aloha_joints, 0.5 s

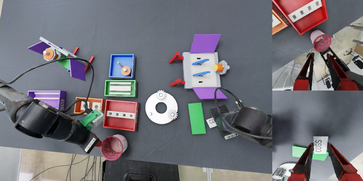R joints 9 104 -50 -26 -72 128, 258 -397 36, -4 1 -100, -94 -34 3, 33. L joints -30 160 -46 -2 77 -82, 192 30 170, -35 -19 -92, -46 -82 34, 31. Camera 297 -210 676, 13 19 -97, 1 -98 -19
[-0.524, 2.791, -0.803, -0.040, 1.342, -1.430, 0.37, 0.164, 1.807, -0.875, -0.452, -1.251, 2.225, 0.40]

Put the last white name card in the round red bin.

[-0.690, 2.542, -0.973, -0.140, 1.390, -0.651, 0.38, 0.342, 1.965, -0.724, -0.128, -1.341, 2.299, 0.36]
